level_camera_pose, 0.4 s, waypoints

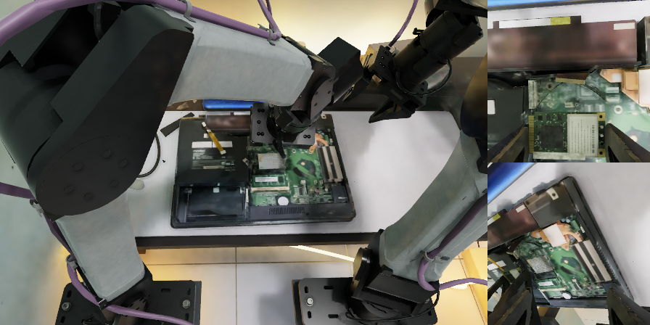R 214 423 388, -41 91 5, 81 39 -44, 53. L 63 478 365, -8 90 42, 100 8 1, 50. Camera 563, 1 84 54, 100 -1 0
R554606347459591505581539456053 L516619341492590542600508501050

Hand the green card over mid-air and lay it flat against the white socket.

R553606347459591505581539456054 L513620341487591540599513503045
